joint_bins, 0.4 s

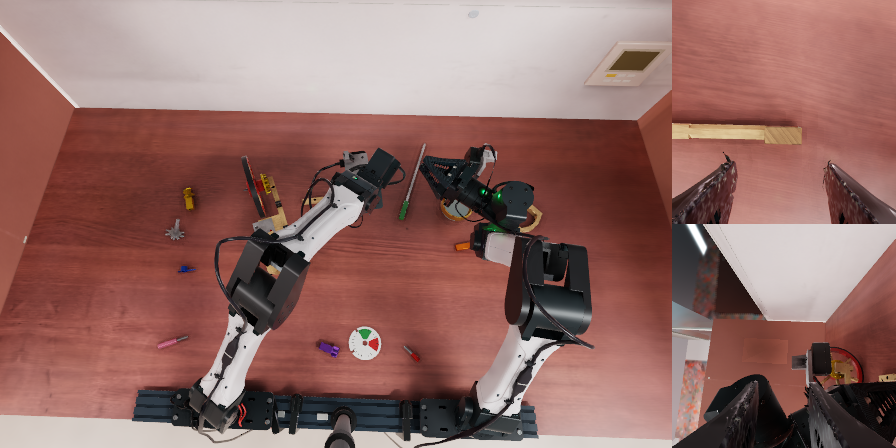R joints -7 123 59 74 -63 99, 488 -153 197, 55 83 8, 4 6 -100, 29. L joints -34 134 108 -42 -19 -39, 480 -8 62, 48 7 -88, 16 -99 2, 51. Camera 47 17 934, 38 2 -93, 4 -100 -1

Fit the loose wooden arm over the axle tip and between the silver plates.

128 128 128 128 128 128 82 128 128 127 128 128 128 140
